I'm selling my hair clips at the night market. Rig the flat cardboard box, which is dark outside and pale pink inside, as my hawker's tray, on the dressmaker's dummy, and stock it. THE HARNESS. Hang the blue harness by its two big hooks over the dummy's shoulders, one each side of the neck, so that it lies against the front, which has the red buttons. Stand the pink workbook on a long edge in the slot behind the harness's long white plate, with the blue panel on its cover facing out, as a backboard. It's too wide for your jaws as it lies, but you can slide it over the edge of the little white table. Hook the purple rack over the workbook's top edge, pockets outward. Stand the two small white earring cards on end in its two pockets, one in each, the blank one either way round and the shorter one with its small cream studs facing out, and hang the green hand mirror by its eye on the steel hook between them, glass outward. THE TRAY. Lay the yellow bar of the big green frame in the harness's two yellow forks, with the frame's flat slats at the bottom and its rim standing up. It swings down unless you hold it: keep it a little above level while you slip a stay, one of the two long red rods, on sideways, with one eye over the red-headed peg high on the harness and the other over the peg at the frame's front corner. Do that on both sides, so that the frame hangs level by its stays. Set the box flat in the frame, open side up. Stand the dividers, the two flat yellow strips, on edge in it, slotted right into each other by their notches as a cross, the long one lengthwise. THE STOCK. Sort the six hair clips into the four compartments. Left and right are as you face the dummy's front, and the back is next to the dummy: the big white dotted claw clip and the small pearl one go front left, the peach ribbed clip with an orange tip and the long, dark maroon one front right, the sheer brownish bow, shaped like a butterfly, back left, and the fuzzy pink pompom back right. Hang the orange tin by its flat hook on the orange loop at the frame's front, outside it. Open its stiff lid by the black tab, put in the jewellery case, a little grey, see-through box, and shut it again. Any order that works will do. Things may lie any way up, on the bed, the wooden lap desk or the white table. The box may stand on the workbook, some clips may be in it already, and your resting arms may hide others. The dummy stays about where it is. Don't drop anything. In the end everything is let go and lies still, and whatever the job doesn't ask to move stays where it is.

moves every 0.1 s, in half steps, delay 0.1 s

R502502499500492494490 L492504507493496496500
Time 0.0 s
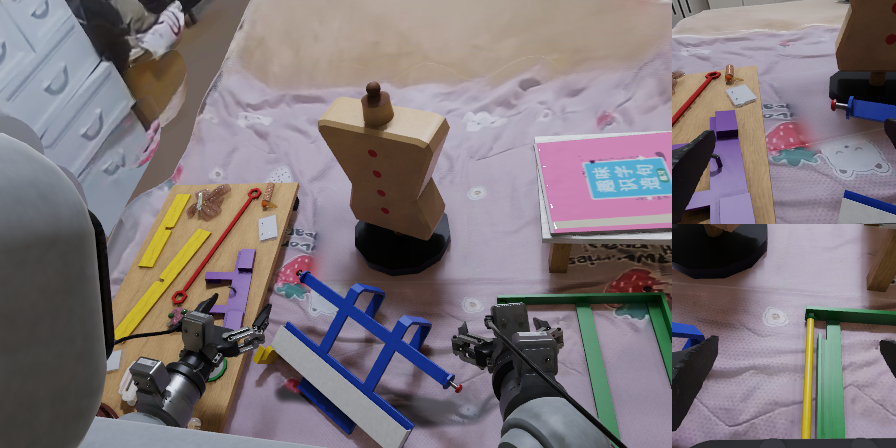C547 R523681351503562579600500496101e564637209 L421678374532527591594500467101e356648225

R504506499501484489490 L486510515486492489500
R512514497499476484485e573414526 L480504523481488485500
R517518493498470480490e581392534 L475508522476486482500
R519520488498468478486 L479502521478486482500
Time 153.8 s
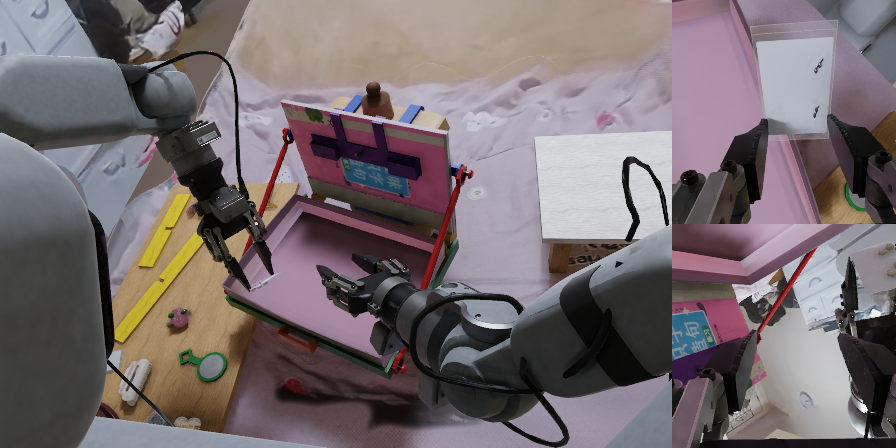C547 R465642358440529575420467449057e568548291 L436655363524582449427481435038e378541338

R448510472510486493500
R453508474508488493500
R463508480507490494500e500532521
R475504487505494496500e517540501 Le510494499
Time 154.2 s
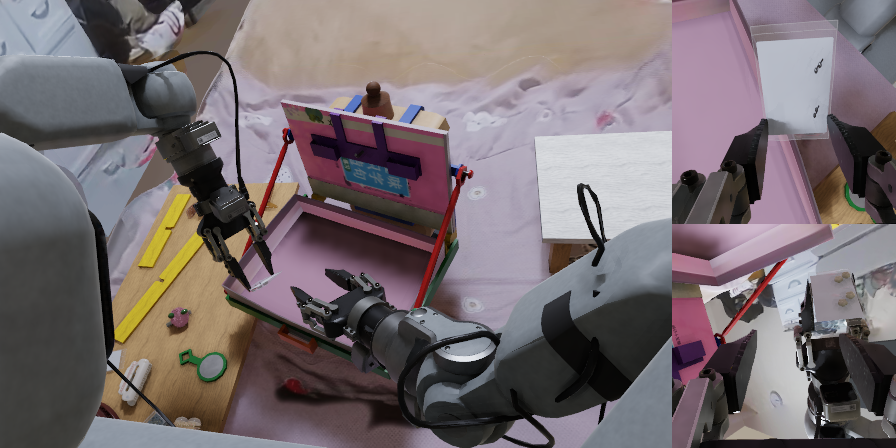C547 R457643354436528572423475441057e567554297 L436655363524582449427481435038e378541338

R483504492503496497500 Le510494499
R483504491503496497500
R483502491503496497500e516536497
R483502491502496499500e528548488
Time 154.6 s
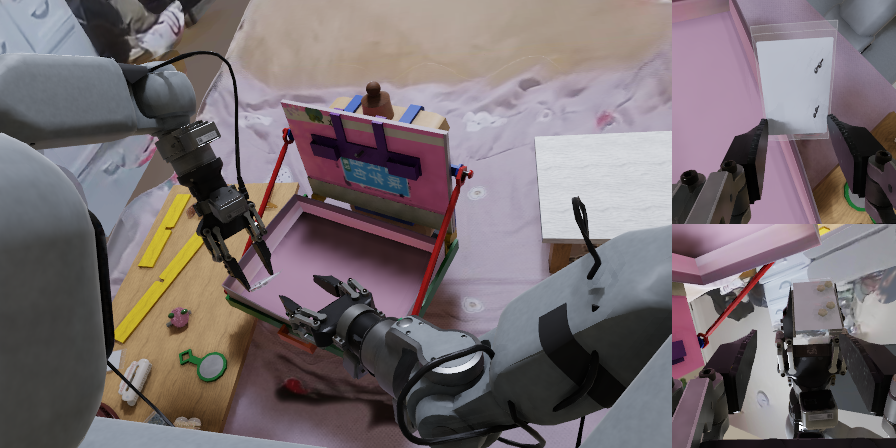C547 R453644352434527570425479438057e568559299 L436655363524582449427481435038e379540338

R486500494502498499500
R486502494503496497500
R485502492504494499500e517538493
R490504495e528550481
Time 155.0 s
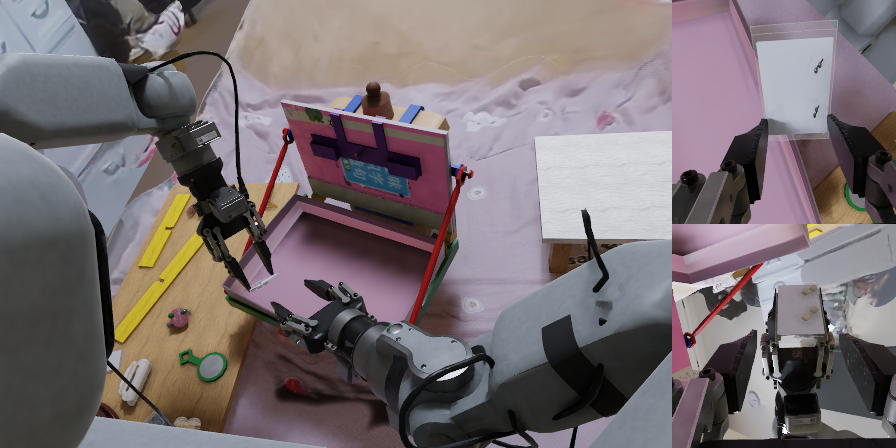C547 R450644350433526569426482435057e571565298 L436655363524582449427481435038e379540338

hold
hold
hold
R503502503
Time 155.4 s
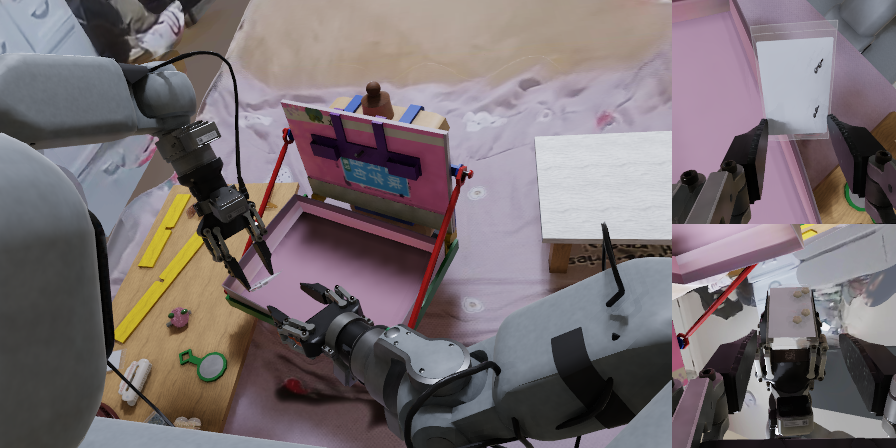C547 R449644349432526569427481434057e574570296 L436655363524582449427481435038e379540338

hold
hold
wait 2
R487504514501500496500
R477506528
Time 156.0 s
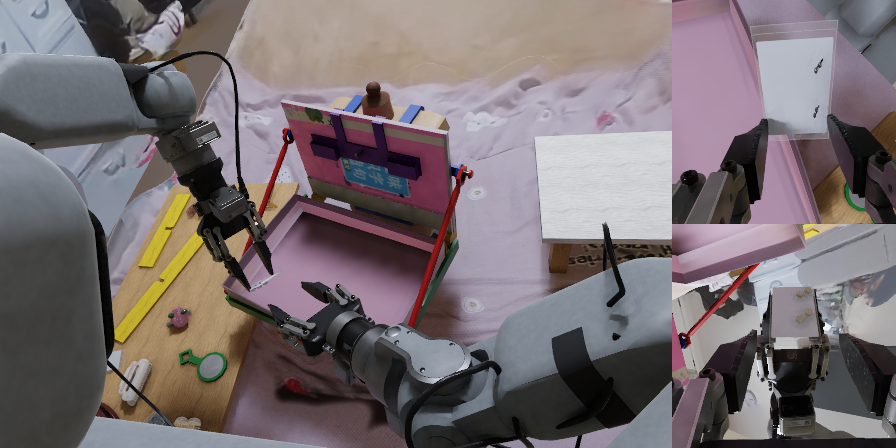C547 R449645350432526569426482435057e574571296 L436655363524582449427481435038e379540338

R478500523e494524516
R485502519499500498500e502532506
R485504519
R483502520
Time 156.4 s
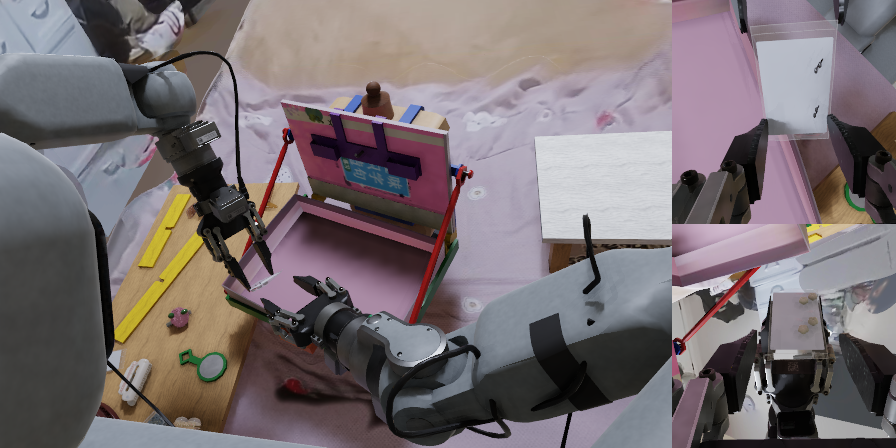C547 R445646355433528569426483435057e572574300 L436655363524582449427481435038e379540338

R491502511
R494500508e502522501
R490502509e502526501
R491502513
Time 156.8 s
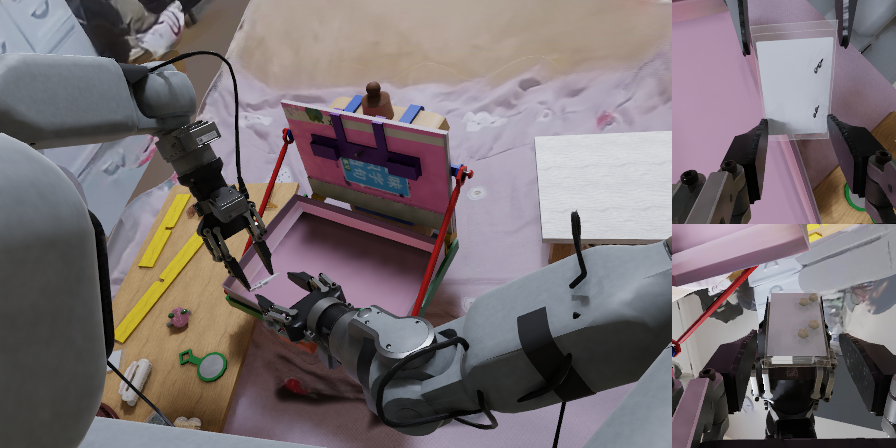C547 R443646357433528568426483434057e571576302 L436655363524582449427481435038e379540338

R489502512
R489504512
R493502506500500500460
R499500502500502500460e502510499
